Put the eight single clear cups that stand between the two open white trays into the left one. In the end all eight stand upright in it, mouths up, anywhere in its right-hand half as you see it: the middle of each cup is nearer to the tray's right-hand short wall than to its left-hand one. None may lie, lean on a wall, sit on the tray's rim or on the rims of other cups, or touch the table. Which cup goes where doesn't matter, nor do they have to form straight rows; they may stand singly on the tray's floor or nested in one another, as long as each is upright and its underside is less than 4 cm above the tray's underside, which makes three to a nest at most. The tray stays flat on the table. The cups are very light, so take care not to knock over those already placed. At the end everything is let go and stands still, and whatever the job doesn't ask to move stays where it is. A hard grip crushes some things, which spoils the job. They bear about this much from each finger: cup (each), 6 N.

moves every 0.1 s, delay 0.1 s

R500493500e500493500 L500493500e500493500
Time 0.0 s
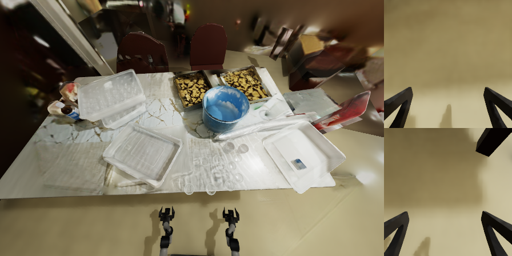C563 R582807198516565574597478499089e568754081 L437810198486568572597523498089e447754083

R501483502e500486501 L499487499e500486499
R500477502e500480501 L499482498e500480499
R500476501e500478501 L499479499e500478499
R500475501e500477501 L499478499e500478500
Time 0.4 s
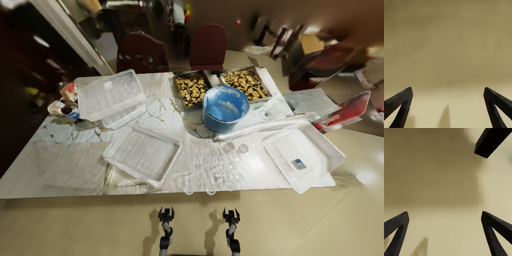C563 R582803198516565574597478499089e568750081 L437806198486568572597523498089e447750083

R500475502e500478501 L500478499e500478500
R500475502e500478501 L500478500e500478500
R500475502e500478501 L500478500e500478500
R500476501e500478500 L500478500e500478500
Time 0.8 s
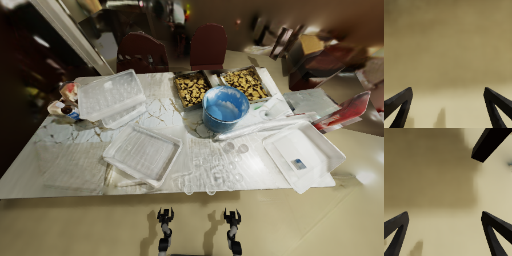C563 R582796198516565574597478499089e568743081 L437799198486568572597523498089e447743083

R500475501e500477500 L500478499e500478500
R500475501e500477501 L500479499e500478499
R501475502e500477501 L500479499e500478500
R501475502e500478501 L500478500e500478500
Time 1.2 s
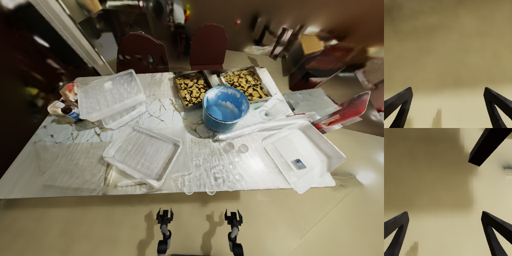C563 R582789198516565574597478499089e568736081 L437792198486568572597523498089e447736083

R500476501e500478500 L499478499e500478500
R499477501e499478500 L500478499e500478500
R500476501e499478500 L500478500e500478500
R500476501e500478500 L500478500e500478500
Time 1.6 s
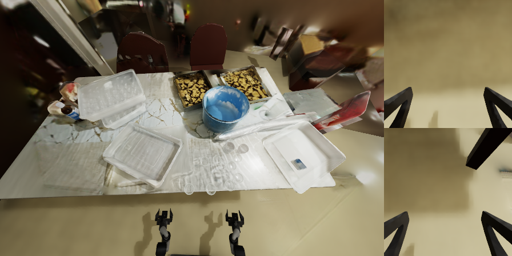C563 R582782198516565574597478499089e568729081 L437785198486568572597523498089e447729083

R500476501e500477500 L500478500e500478500
R499476501e500477500 L499478499e500478500
R499476501e500477500 L499478499e500478499
R500476501e500478500 L500478499e500478500
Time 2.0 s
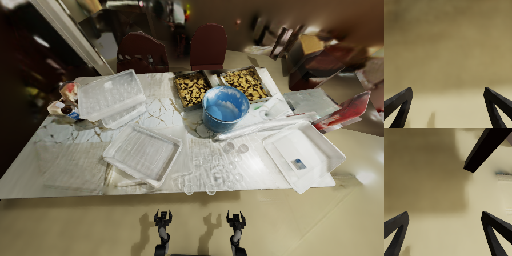C563 R582775198516565574597478499089e568722081 L437778198486568572597523498089e447722083

R500476501e500478500 L500479500e500478500
R500477501e499478500 L499478500e500478500
R500476501e499478500 L500478500e500478500
R500476501e500478500 L500479499e500478499
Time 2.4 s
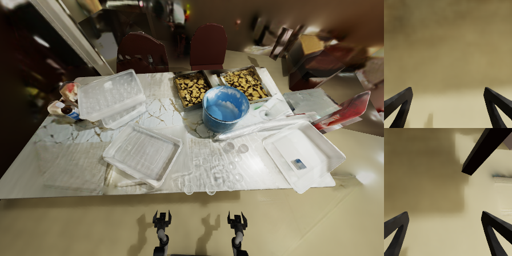C563 R582768198516565574597478499089e568715081 L437771198486568572597523498089e447715083

R500476501e500477501 L500478499e500478500
R500476501e500477501 L500478499e500478499
R499476501e500477501 L499478500e500478500
R500476501e500478501 L499478500e500478500
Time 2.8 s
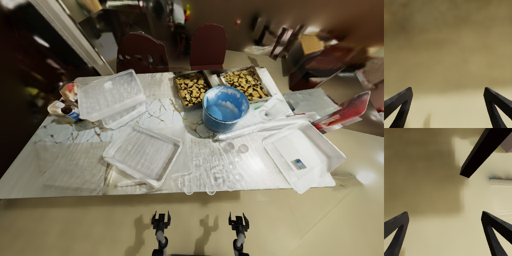C563 R582761198516565574597478499089e568708081 L437764198486568572597523498089e447708083

R500476501e500478501 L500478499e500478500
R500476501e499478501 L500479499e500478500
R500476501e499478501 L500478500e500478500
R500476501e500478500 L500478500e500478500
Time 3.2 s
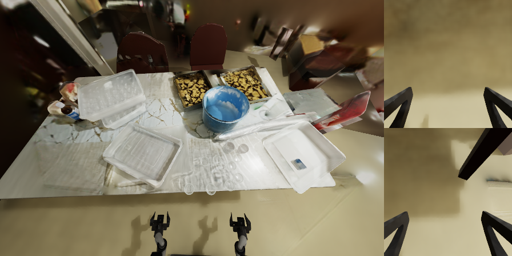C563 R582754198516565574597478499089e568701081 L437757198486568572597523498089e447701083

R499476502e500478501 L500478500e500478500
R499476502e500477501 L500478500e500478500
R500476501e500478500 L500478500e500478500
R501476500e500478500 L499478499e500478499
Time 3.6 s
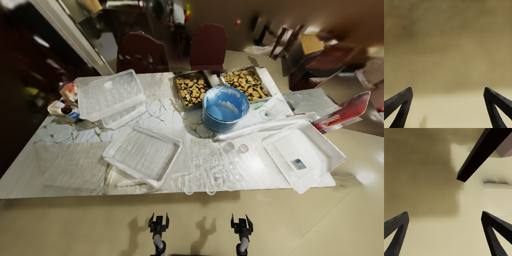C563 R582747198516565574597478499089e568694081 L437750198486568572597523498089e447694083

R500477501e499478500 L500478499e500478499
R499476502e500477501 L500479499e500478500
R499476501e500477500 L500478500e500478500
R500477500e500478500 L499478500e500478500
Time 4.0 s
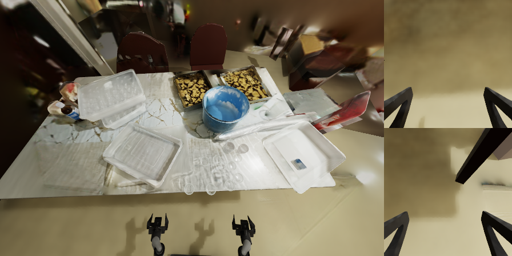C563 R582740198516565574597478499089e568687081 L437743198486568572597523498089e447687083

R500477500e499478500 L500478500e500478500
R500476501e500478500 L500478500e500478500
R500476502e500477501 L500478500e500478500
R500475502e500477501 L499478500e500478500
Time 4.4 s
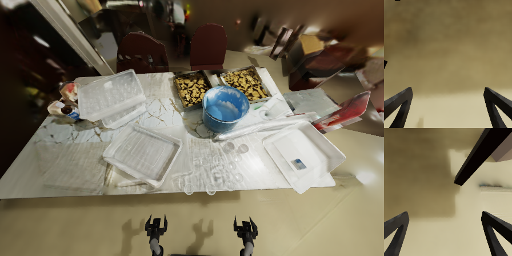C563 R582733198516565574597478499089e568680081 L437736198486568572597523498089e447680083

R500476501e499477500 L500478499e500478500
R500476500e499478500 L500478499e500478499
R500476501e500478500 L500478500e500478500
R500476501e500478501 L500478500e500478500
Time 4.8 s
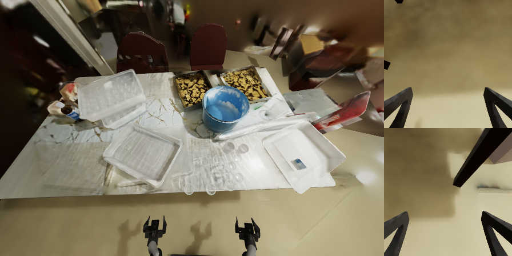C563 R582726198516565574597478499089e568673081 L437729198486568572597523498089e447673083

R499476501e500478501 L500478500e500478500
R499476501e500477501 L499478500e500478500
R500476502e499477501 L499478499e500478500
R501476501e500477501 L500478499e500478499
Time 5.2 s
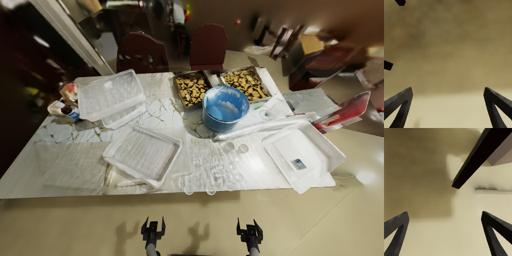C563 R582719198516565574597478499089e568666081 L437722198486568572597523498089e447666083

R500477501e500478500 L500478500e500478500
R500477501e500478500 L500478500e500478500
R500477501e499478500 L500478500e500478500
R500477500e500478500 L500478500e500478500
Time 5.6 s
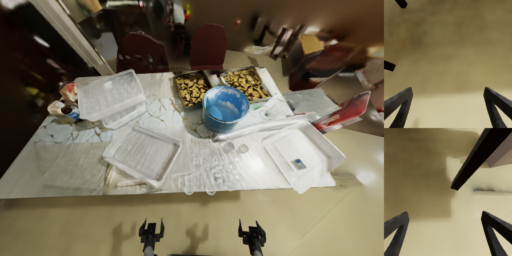C563 R582712198516565574597478499089e568659081 L437715198486568572597523498089e447659083

R499483500e500483500 L500484500e500484500
R500489501e500490500 L499491499e500491500
R501495501e500496501 L500497500e500496500
R501498500e499497500 Le500497500
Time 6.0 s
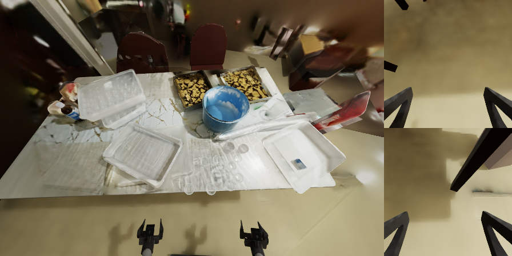C563 R582707198516565575597478499089e568654081 L437711198486568572597523498089e447655083

Re499498500 Le500498500
R500498501e499498501 Le500498499
R499498501
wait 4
R500492500e500492500 L500492500e500492500
R500485500e500485500 L500485500e500485499
R500479500e500480500 L500480500e500480499
R500478500e500478500 L500478500e500478500
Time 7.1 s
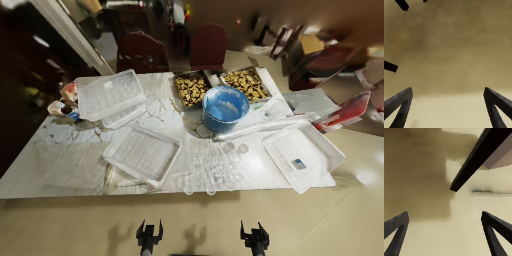C563 R582704198516565575597478499089e568652081 L437708198486568572597523498089e447652083

R500478500e500478500 L499478500e500478500
R500478500e500478500 L500478500e500478499
R500479500e500478500 L500477500e500478500
R500478500e500478500 L499477500e500478500
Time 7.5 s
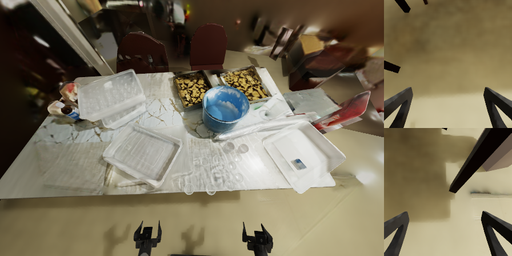C563 R582697198516565575597478499089e568645081 L437701198486568572597523498089e447645083

R500478500e500478500 L500478499e500478500
R500478500e500478500 L500477500e500477500
R500478500e500478500 L499477500e500477500
R500479499e500478500 L500477500e500477500
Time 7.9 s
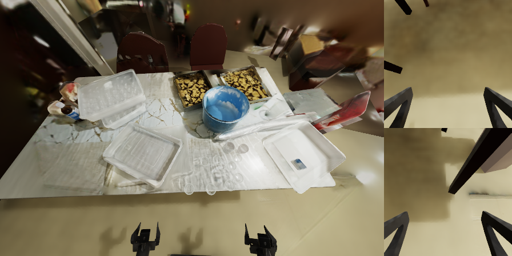C563 R582690198516565575597478499089e568638081 L437694198486568572597523498089e447638083

R501479499e500478500 L500477500e500478500
R501478500e500478500 L500477500e500478500
R500478500e500478500 L500478500e500478500
R500478500e500478500 L500477500e500478500
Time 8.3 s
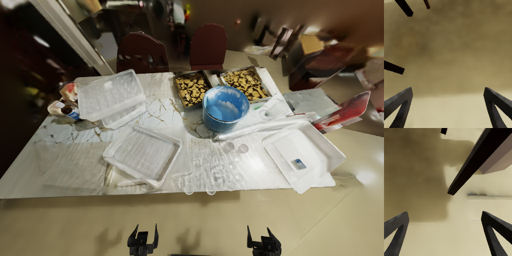C563 R582683198516565575597478499089e568631081 L437687198486568572597523498089e447631083

R500478500e500478500 L500477500e500478500
R500478500e500478500 L500477500e500478500
R500478500e500478500 L499477500e500477500
R500478500e500477500 L500477500e500477500
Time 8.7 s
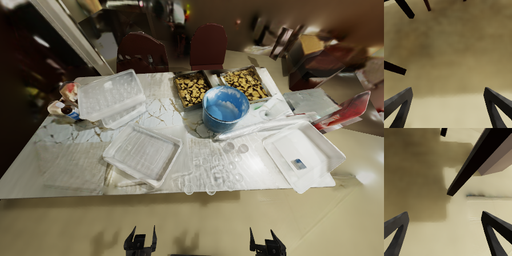C563 R582675198516565575597478499089e568623081 L437679198486568572597523498089e447623083

R500477500e500477500 L500477501e500477500
R500477501e500478500 L500477500e500478500
R500478500e500478500 L500478500e500478500
R501478500e500478500 L500478500e500478500
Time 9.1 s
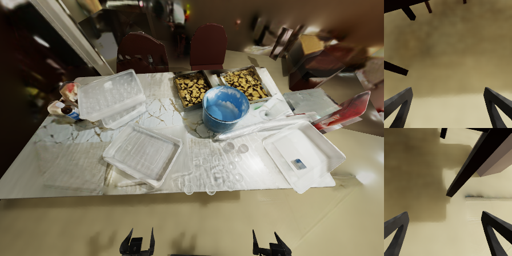C563 R582669198516565575597478499089e568617081 L437673198486568572597523498089e447617083

R500478500e500478500 L500478500e500478500
R500478500e500478500 L500479500e500478500
R500478500e500478500 L500479500e500478500
R500478500e500478500 L500478500e500478500
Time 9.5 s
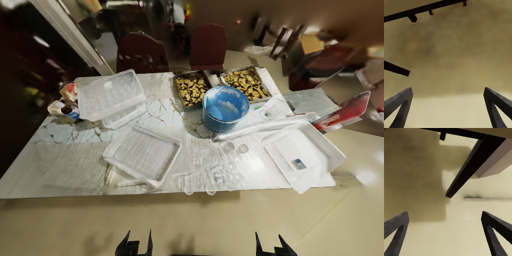C563 R582662198516565575597478499089e568610081 L437666198486568572597523498089e447610083

R500478500e500477500 L500478499e500478500
R500478500e500477500 L500479499e500478500
R500477500e500477500 L500478500e500478500
R500477500e500478500 L500478500e500478500
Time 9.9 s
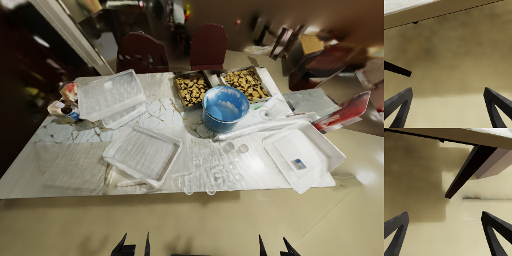C563 R582655198516565575597478499089e568603081 L437659198486568572597523498089e447603083

R500478500e500478500 L500478500e500478500
R500483501e500483500 L500484499e500483500
R500490500e500489500 L500491499e500490500
R500496500e500495500 L500496499e500495500
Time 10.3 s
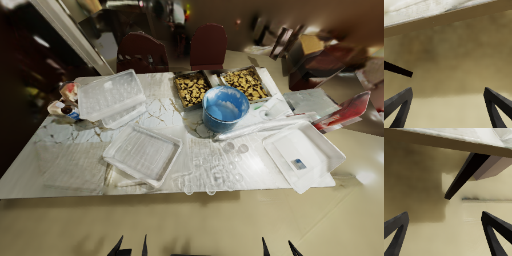C563 R582649198516565575597478499089e568597081 L437652198486568572597523498089e447597083

Re499497500 L500499499e501497501
Re499497500 Le501497501
Re499497500 Le501497501
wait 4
R501498498 L500498499
R503497496499499500500 L500496498
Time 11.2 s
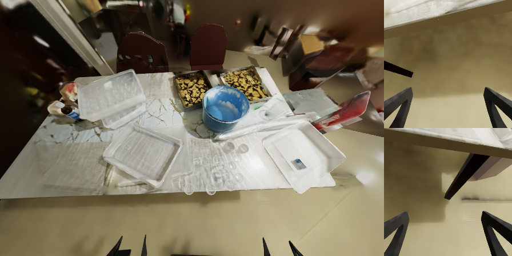C563 R582648198516565575597478499089e568597080 L437652198486568572597523498089e446597082

R510492487498496500500 L500488492499501499500
R516490477496493501500 L500482484497502498500
R527486465493489501500 L499475477495504497500
R531484459490485501500 L499471474494505496500e486500479
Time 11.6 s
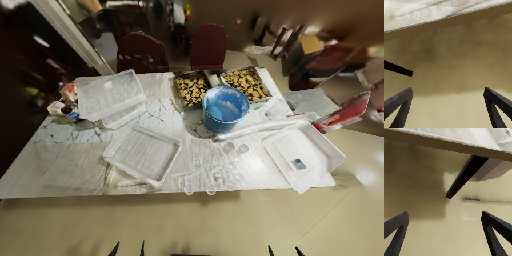C563 R585644193509567574598480506089e575595075 L438645195488569571598522496089e444597079

R533481457489481500500 L500468472493507494500e484498481
R532480457488480500500 L503469472493507493500
R531481456487479500500 L503470472492507493500
R529482455486478500500 L502469472492508494500
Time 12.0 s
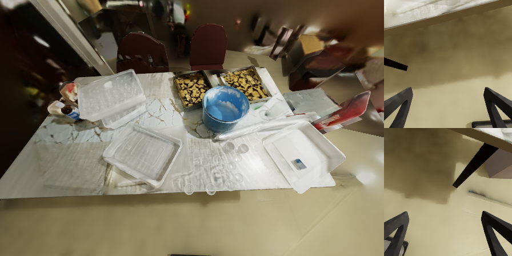C563 R597635177490577563593485533089e593586062 L437632184498576565598514487089e437596072

R528482456487478500500 L502467473492508494500
R527481457488479501500 L502467473493507494500
R524484459489483501500 L504470475494506494500
R522489461490486501500 L503473477495505495500
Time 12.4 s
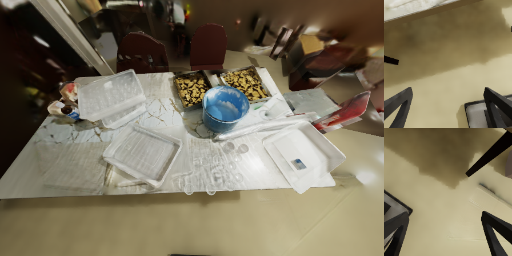C563 R609626160474585545581493559089e606572053 L437619173508582556597506477089e429592070

R515494469493490501500 L503480482496504496500e484488496
R512495477495494501500 L503485486497503497500e487490496
R506497487497497500500 L497492492
R505498494 L494495497
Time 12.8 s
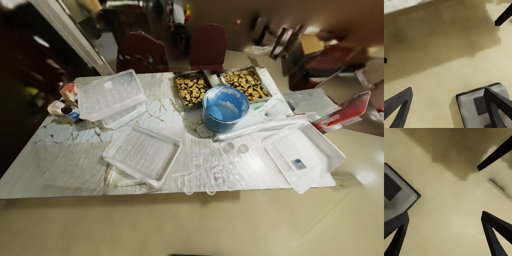C563 R615623150468588535574501568089e607568047 L439612166517584551596498471089e423588069

R502499498 L497498499
R501499499 L497498500
R501498500e498503500 L496498500
R501498500e498503500 L496498500
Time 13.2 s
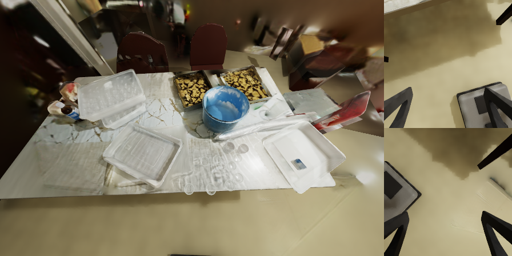C563 R616623148468589533573501568089e607568047 L439612166517585551596498471089e423588068

R500499500 L496498501
L497498500
L497499500
L498499500
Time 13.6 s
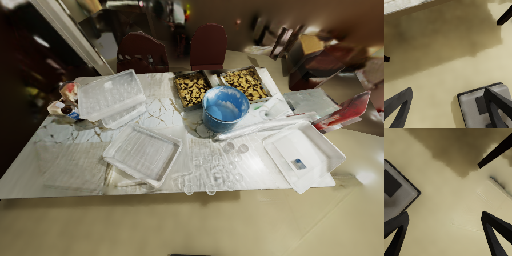C563 R616623148468589533573501568089e607569046 L439611166516584551596499472089e423588068

hold
hold
B504502499
B508505499
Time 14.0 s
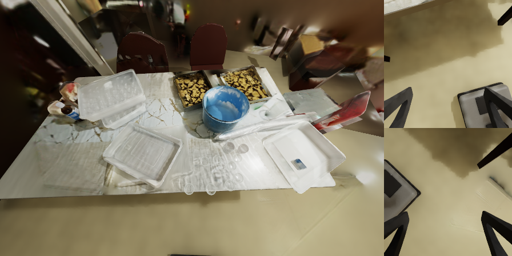C563 R616623148469589533573500568089e607569047 L438611166516584551596499472089e423588069

B512508499
B515510500
B516511500
B516511500
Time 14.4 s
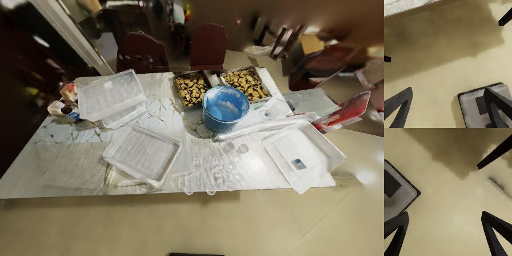C563 R615623151469589533573500568089e605569049 L437611168515584551596500472089e421588071

B516511500
B516511500
B516511500
B516511500
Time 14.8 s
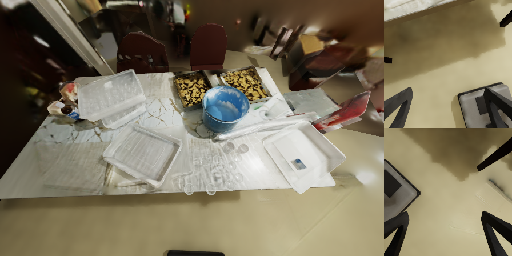C563 R612623155469589533573500568089e603569053 L434611172515584551596499472089e419588075

B517511500
B517511500
B517511500
B516511500
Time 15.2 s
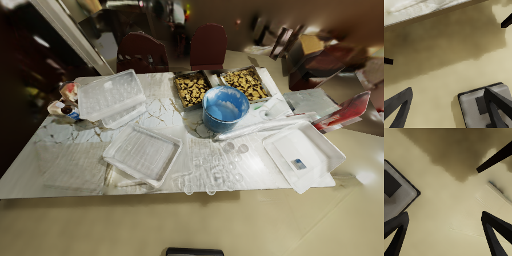C563 R609623160469589533573500568089e600569058 L431611177515584551596499472089e416588080

B516511500
B516511500
B516511500
B516511500
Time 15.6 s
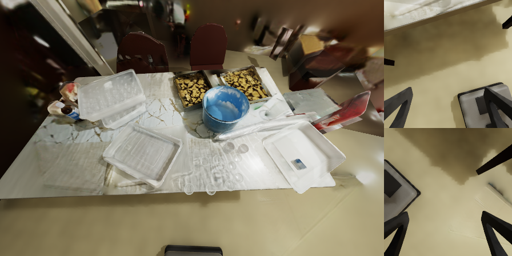C563 R607623163469589533573500568089e597569061 L429611181515584551596499472089e413588083

B516511500
B516511500
B516511500
B517511500
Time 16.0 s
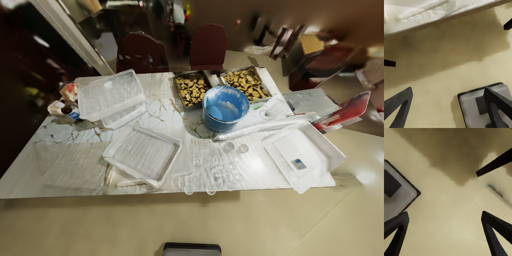C563 R604623167469589533573500568089e595569065 L426611185515584551596499472089e411588087

B517511500
B517512500
B516512500
B516512500
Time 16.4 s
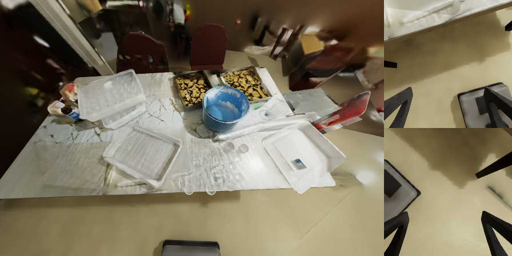C563 R602623171469589533573500568089e592569070 L423611189515584551596499472089e408588091

B516511500
B516511500
B516511500
B516511500
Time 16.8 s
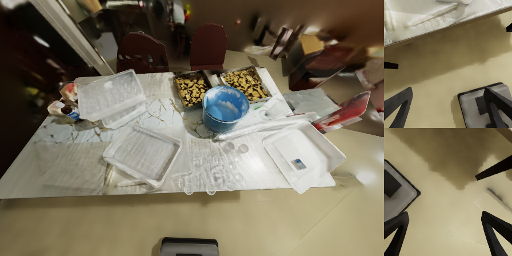C563 R599623176469589533573500568089e589569074 L420611193515584551596499472089e405588096

B516511500
B517511500
B517511500
B517511500
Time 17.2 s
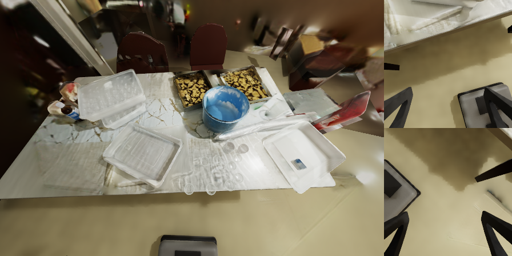C563 R596623179469589533573500568089e586569078 L418611197515584551596499472089e403588099

B516511500
B516511500
B516511500
B516511500
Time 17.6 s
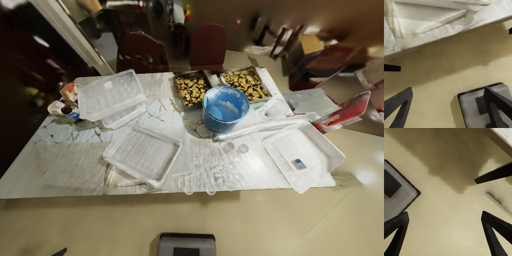C563 R594623184469589533573500568089e584569082 L415611201515584551596499472089e400588104

B517511500
B516511500
B516511500
B516511500
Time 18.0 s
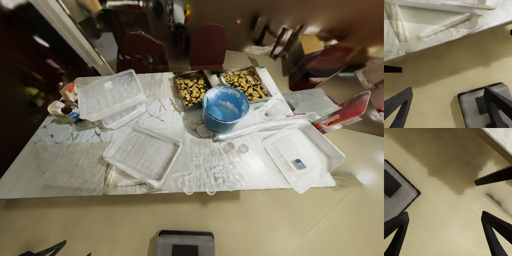C563 R591623188469589533573500568089e581569086 L413611205515584551596499472089e397588108

B516511500
B517511500
B517511500
B517512500
